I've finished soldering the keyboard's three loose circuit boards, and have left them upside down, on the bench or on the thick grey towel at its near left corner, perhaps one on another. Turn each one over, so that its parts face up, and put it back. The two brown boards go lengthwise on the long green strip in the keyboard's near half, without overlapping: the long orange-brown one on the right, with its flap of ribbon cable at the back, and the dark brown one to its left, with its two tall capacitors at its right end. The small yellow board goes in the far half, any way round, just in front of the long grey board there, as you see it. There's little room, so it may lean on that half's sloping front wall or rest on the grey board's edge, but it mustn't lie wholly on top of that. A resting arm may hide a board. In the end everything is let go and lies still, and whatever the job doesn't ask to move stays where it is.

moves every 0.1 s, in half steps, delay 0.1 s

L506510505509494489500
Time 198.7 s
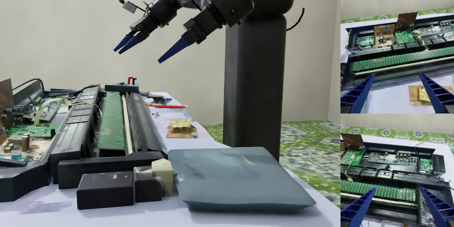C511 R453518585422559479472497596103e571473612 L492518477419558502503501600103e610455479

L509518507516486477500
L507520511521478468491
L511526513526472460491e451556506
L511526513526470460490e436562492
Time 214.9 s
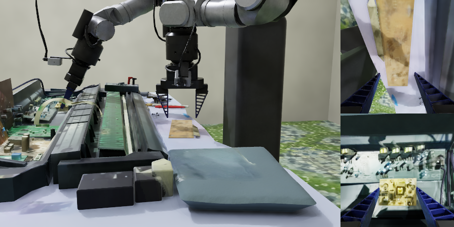C511 R407563578450586492486501599081e491463600 L507563525500600500400500505080e551483475

L502512500
L502512498
L500512498
L500512498e481496488
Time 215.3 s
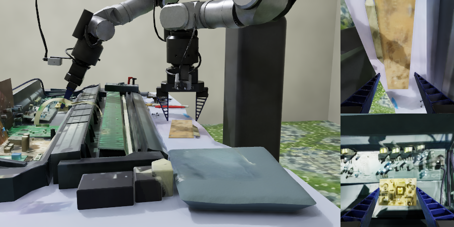C511 R407563578450586492486501599081e491463600 L507565525500600500400500505080e549482474

L500512500e479496488
L498508496
L500506498
L500508498
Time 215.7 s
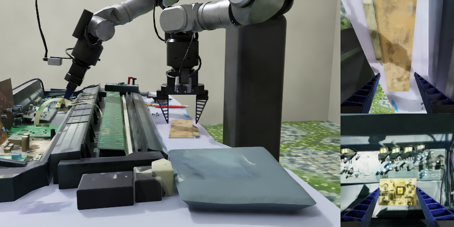C511 R407563578450586492486501599081e491463600 L507567525500600500400500505080e547482472

L500508498
L500508500e483496492
L500500500
L500500500
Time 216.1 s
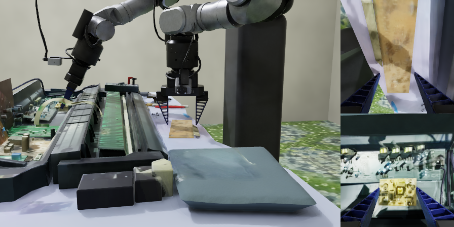C511 R407563578450586492486501599081e491463600 L507568525500600500400500505081e546482472

L500500500
hold
hold
R500500500500500500514 L502500498500498500460
R500500500500500500509 L502500498500498498460
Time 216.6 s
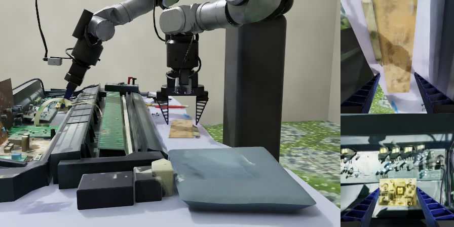C511 R407563578450586492486501599082e491463600 L507568525500600500400500504068e545482471

R500500500500500500506 L500500500500498498460
R496498496 L498500500500498500460
R498482496 L498500498500500500460
R502466496 L500500498500500500460
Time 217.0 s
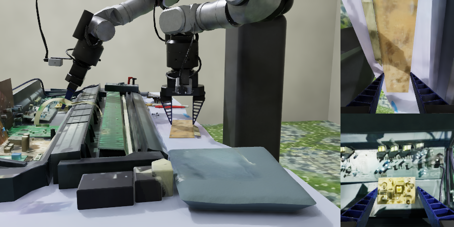C511 R408562579450586493486500599089e492463603 L508568525500600500400500504061e545482471

R508448497 L502476500
R512438495 L502452500e490494481
R520432484490496497500 L491422505514486501490e501492464
R528430476481494492500 L482400504524476504490
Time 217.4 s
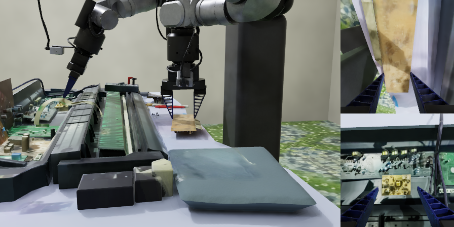C511 R411551578452587491486503599089e495463614 L508559525501600503400501500061e546481467

R539434467471492487500 L474412504534464503490
R546440460465490485500 L467430507542456500490
R550446458461488484500 L464442501543454496490
R550448462461488482500 L464442501543454492490
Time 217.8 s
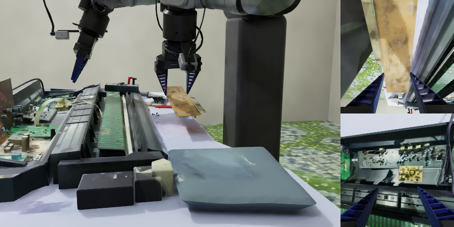C511 R421539570463587466480529594089e498460624 L502543526497595531404506471061e553479460

R549448464461490482500 L466444499541456488490
R546446462461492484500 L464444497541458486490e540498502
R547448464463492483500 L464446497544460484490e533502509
R550448462461490482500 L464446497544460480490
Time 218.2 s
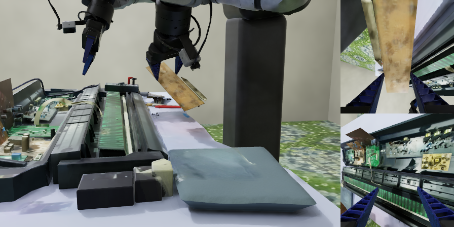C511 R432528561479577440479557580089e502460629 L495530527493581558419529450061e560478458

R547448464461490484500e518516498 L464448495542462476490
R549452466461492482500 L464446499545464474490
R550450460459492482500 L464448499545468470490
R548450462461492482500 L464448497545472468490
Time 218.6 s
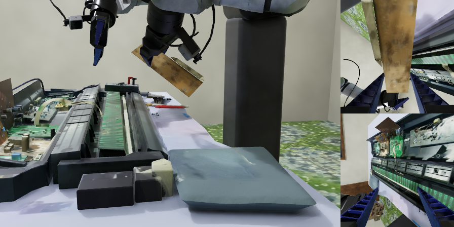C511 R443517553493558419482579558089e505463629 L488519528490559580442562447061e562479460

R548450462461492482500 L462446497545476468490
R548450462459492484500 L464446497545478466490
R550450462459492484500 L464446497545480464490
R550450462459492482500 L466446499548484462490
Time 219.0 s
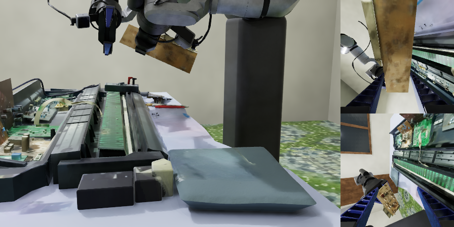C511 R454506545505532405489594531089e508466625 L481506528487532594470589466061e557480463

R550450462459492484495 L466446499548488462490e464500497
R550450462459492484495 L464446499548492460490e462498495
R537462473471494487500 L474464498533496471490
R522476482481496492500 L484476501522500482490
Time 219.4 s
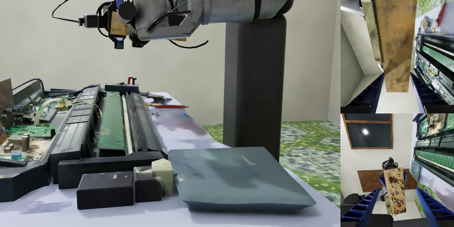C511 R464496538513505401499600505085e510470620 L475496527486504599496600495061e552480463

R509486491490498497500 L492488499511500491490
R502496496 L496496502
hold
hold
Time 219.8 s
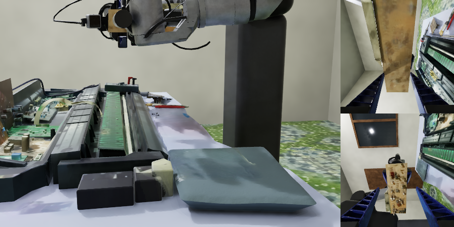C511 R466495537514501401500600501085e511472618 L474494528486500599500600500061e550480464

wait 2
R501498484498502500500
R503496470
R508498455496502500500
R509498445496504500500
R510500455
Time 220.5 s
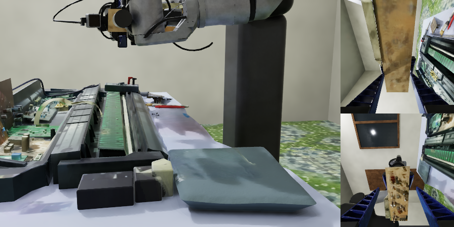C511 R466494529512498401500600498085e512473616 L474494528486500599500600500061e550480464

R507498470
R503500486498500500460
R503500494498500500460
R500502498500500500460
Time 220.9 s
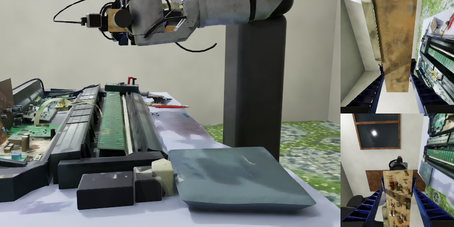C511 R467494525511497401500600497061e513475613 L474494528486500599500600500061e550480464

R500500498500500500460
R500500498500500500460
R500500498500500500460
hold
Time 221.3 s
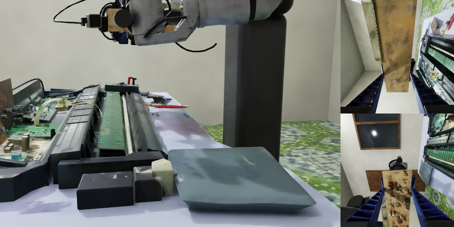C511 R467494525511497401500600497061e513475613 L473494528486500599500600500061e550480464

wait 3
L500500500500500500522
L500500500500500500522
L500500500500500500518
hold
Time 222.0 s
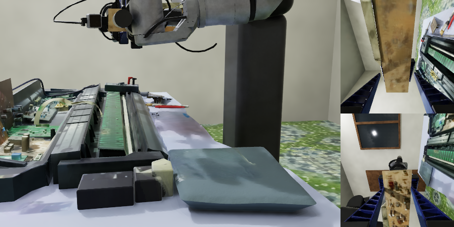C511 R467494525511497401500600497061e513475613 L473494528486500599500600500081e550480464

hold
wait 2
R496502524502500498490 L501500484
R494504546504500496490 L505500470
R486524565524502482490 L506502450500500504500
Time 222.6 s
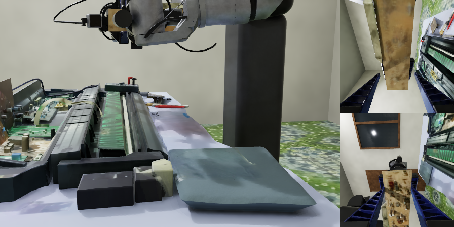C511 R467494529512499401501600499061e513473617 L474494525486500599500600500082e550480463

R483542573541504468490 L507500440499500508500
R484544569547506466490 L504502456496500520500
R487546559549508464490 L502500478495500532500
R487546557549512466490 L501498490495500534500e499494486
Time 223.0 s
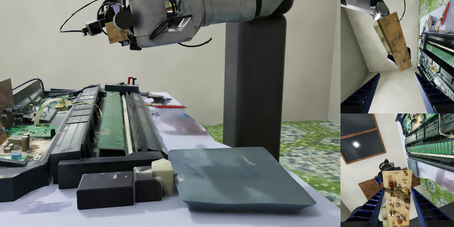C511 R463503543510529405529591531061e511467627 L476494516486500599485599498082e550478459

R485544557547514468490 L501498494495500534500e499494486
R487544557547518470490 L503502494495500534500
R485544557549520470490 L502500496497500534500
R487544557547524472490 L500498496497500534505
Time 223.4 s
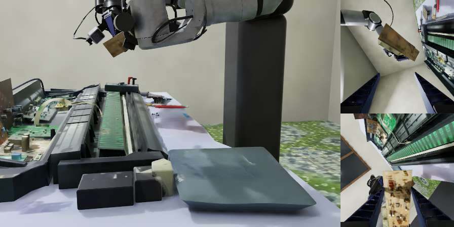C511 R460513556509559420555564553061e509460635 L476494515486500599460591494082e549478458

R485542557546526476490e488476517 L500498496495500536505
R487544557548528476490 L501500494495500536500e495494490
R485542557546530478490 L501500494495502536500e493494485
R485542557546532484490 L500502496495502534500
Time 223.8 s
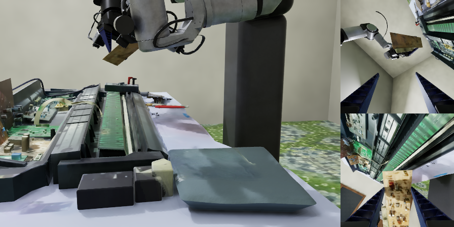C511 R456523568507582443577532555061e506455638 L476494514486500599437577491086e549478458

R485542559547536486490 L500498498495500534500
R485542557545536488490 L500498496495500534500
R487542557545538490490 L503498494495500536500
R487550559547540494490 L501500494497500536505e495494488
